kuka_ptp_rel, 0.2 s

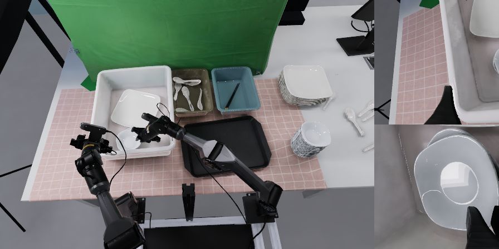R joints 55 150 -144 18 55 60, 311 261 81, 8 60 -79, -14 -78 -61, 19. L joints 28 47 -46 -6 44 46, 231 407 263, 69 32 -66, -6 -87 -48, 60. Camera -159 36 1055, 48 -1 -87, -4 -100 -1

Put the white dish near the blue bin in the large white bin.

R: PTP_REL {A1 -0.22, A2 -8.90, A3 9.69, A4 1.60, A5 -3.29, A6 -2.15}
R: GRIP(21.5)
L: GRIP(59.4)
